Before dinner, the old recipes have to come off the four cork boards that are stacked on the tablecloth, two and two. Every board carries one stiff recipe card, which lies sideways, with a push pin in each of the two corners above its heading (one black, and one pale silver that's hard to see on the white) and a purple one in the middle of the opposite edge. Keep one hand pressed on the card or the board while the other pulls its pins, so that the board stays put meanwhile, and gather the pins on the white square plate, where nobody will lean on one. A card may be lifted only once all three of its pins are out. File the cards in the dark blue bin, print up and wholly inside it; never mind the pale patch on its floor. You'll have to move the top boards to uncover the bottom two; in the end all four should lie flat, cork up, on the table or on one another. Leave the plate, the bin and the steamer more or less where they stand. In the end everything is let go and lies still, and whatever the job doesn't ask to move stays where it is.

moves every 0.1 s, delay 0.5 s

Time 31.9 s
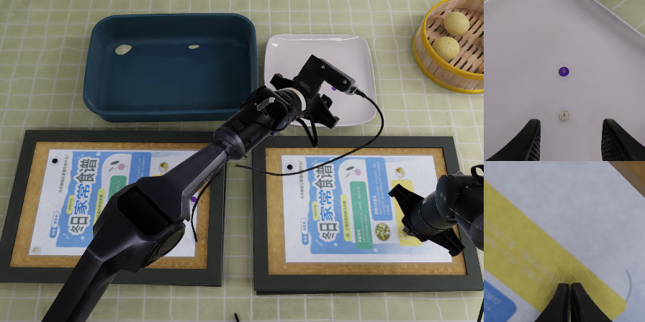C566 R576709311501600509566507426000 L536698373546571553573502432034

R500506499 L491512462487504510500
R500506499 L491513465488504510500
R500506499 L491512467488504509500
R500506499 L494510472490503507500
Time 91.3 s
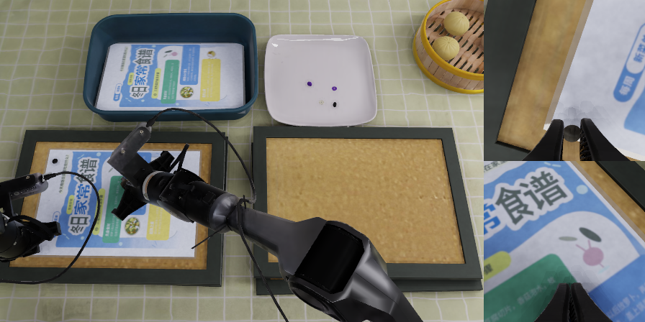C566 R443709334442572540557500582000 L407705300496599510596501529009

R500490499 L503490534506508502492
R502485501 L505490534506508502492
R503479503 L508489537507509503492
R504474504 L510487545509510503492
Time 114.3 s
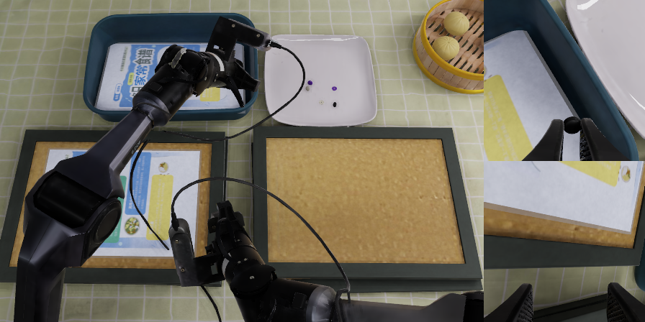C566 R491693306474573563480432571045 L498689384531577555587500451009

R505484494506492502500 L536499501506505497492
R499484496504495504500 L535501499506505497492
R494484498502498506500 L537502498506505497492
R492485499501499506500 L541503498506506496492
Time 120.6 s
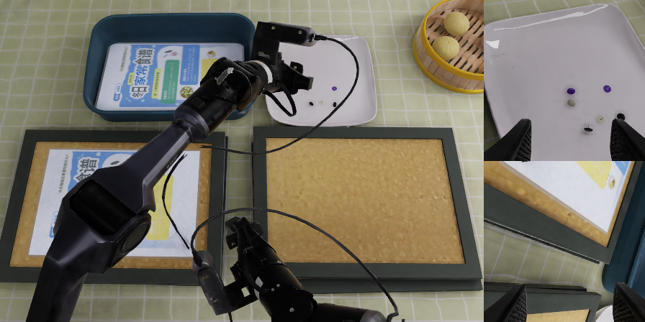C566 R497688301464566566468425557050 L517681379542569559590475465048

L462500480487481492505
L463502478487481493506
L464504477487480493500
L465506475487480493506
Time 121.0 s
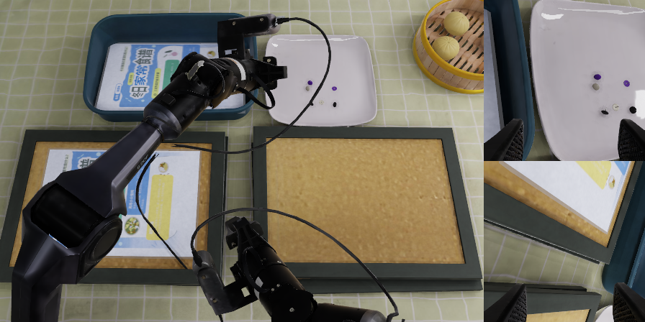C566 R497688301464566566468425557050 L504679374536575556593464489055

L466508474488480493505
L466509472488480494506
L467510471488479494500
L478506480492485496500
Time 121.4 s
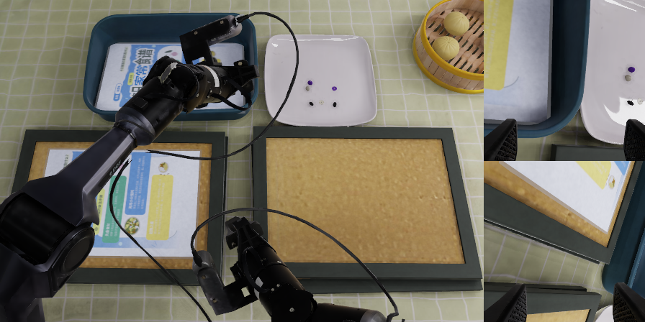C566 R497688301464566566468425557050 L492680368529581551590458515062

L479507479492486496500
L476509476491485497500
L480506480493488498500
L479508478492486497507
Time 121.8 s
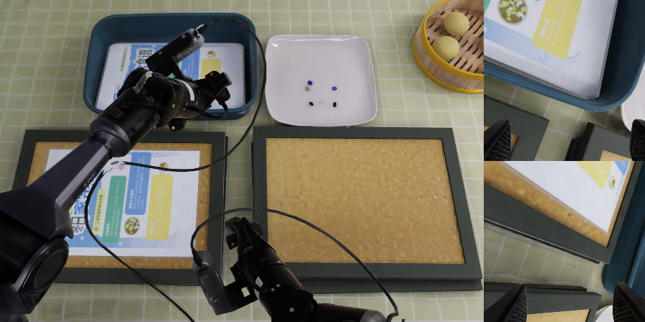C566 R497688301464566566468425557050 L480684359523586545581458540069

L477510475491484497507
L480508479493487498500
L479509476492485498505
L478510473491484498500
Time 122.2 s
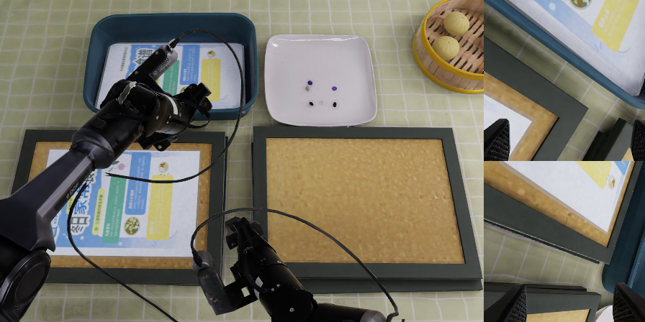C566 R497688301464566566468425557050 L473687352518590540573460556069

L481508477493486498500
L480510474492485498500
L479511471492484498500
L482509475493486499500
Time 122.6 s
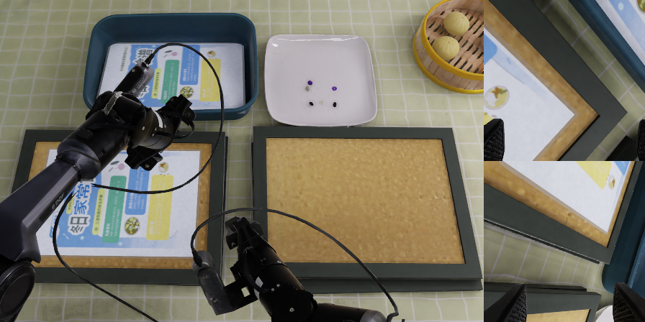C566 R497688301464566566468425557050 L466691346514593535563465569078

R492503500 L482511473492485499507
R483506500 L480512470492484499507
R483506500 L483510473493486499500
R476511500 L482510471492485500500
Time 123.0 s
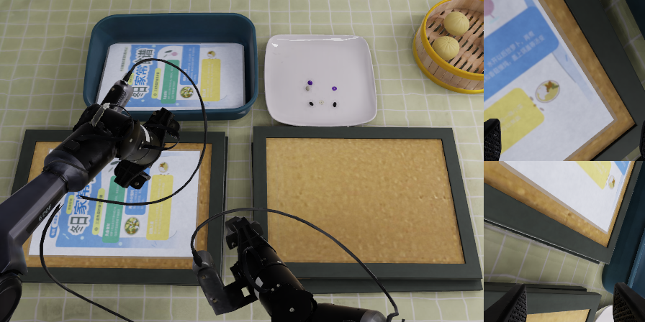C566 R497688301464566566468425557050 L459694338510595528551470581080

R470515500 L482510469492484500500
R471515500 L484509471493485500500
R472516499 L484509471493486500507
R474516499499500500500 L485508473493487500507
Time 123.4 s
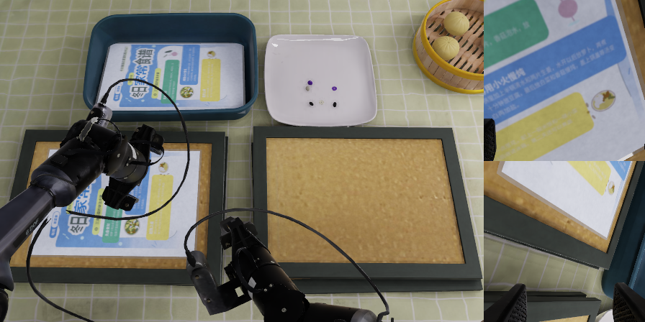C566 R493689302464566566467425557050 L453698329507597522537478590086

R476515499 L486508474494487500500
R481513499 L489507477494489500500
R485511498 L491506480495490500500
R489508498 L493504483496492500500
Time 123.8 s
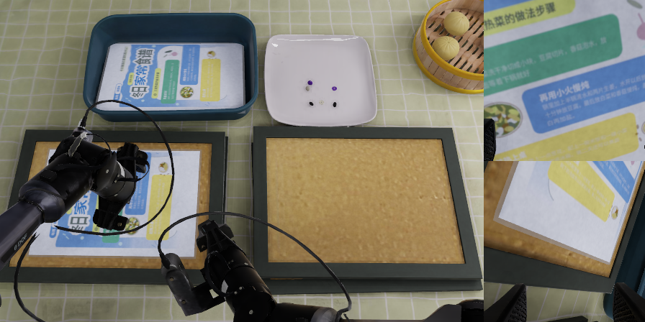C566 R483694302464566566467425557050 L448701322504599516523484596089

R491506499 L494503485497493500500
R493505499 L495503487497494500500
R494505500 L495503488497494500500
R495505500 L495502488497494500500
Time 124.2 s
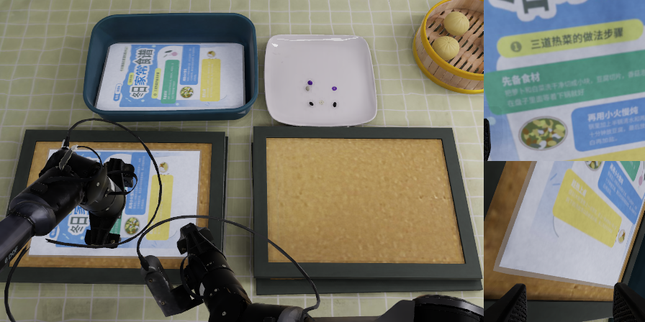C566 R476699302464567565467425558050 L444703315502599511512489599092

R495505500 L496502488497495500500
R496504500 L497502489497495500500
R498502500 L498501492498497500500
L498501494
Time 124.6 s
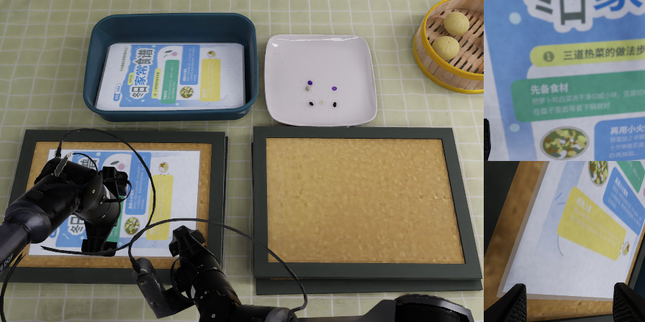C566 R474701301464567565467425558050 L442704312501600509507491599092

L499500495
L499500495
L499500496
L500501496
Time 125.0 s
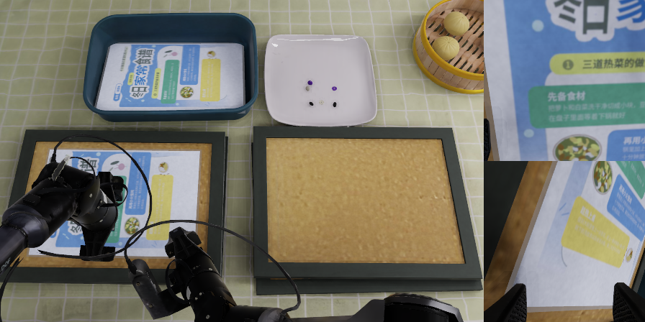C566 R472702301464567565467426558050 L441705310500600507503493600092

L500501496
L500500497
hold
hold
hold
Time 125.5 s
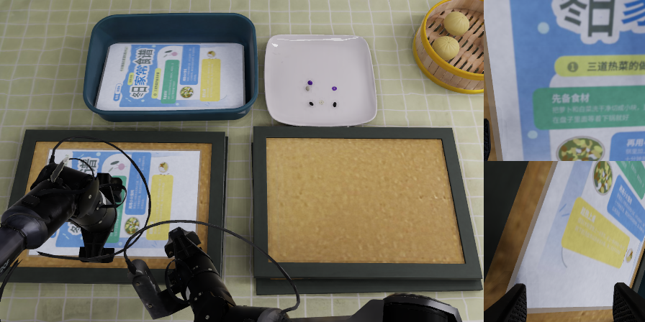C566 R472702301464567565467425558050 L440705309500600507503493600092

hold
L500503500
L500506499
L501509499
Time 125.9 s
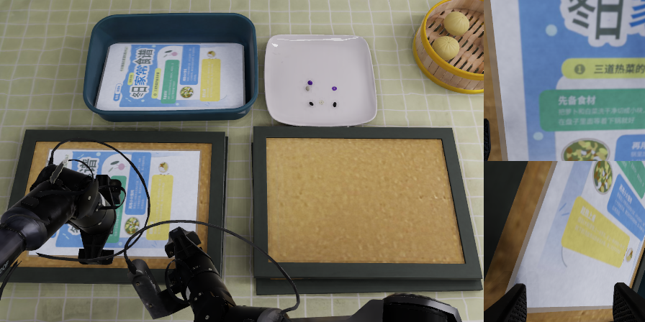C566 R472702301464567565467425558050 L440705308500600506502494600092

L501510500
L501509502
L501510503
L501511503
L501511503
L501508503
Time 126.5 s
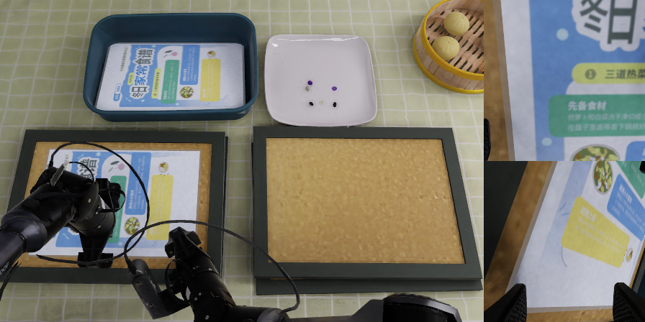C566 R472702301464567565467425558050 L440706307499600505502495600092

L501505503
L501504503
L501504503
L501504503
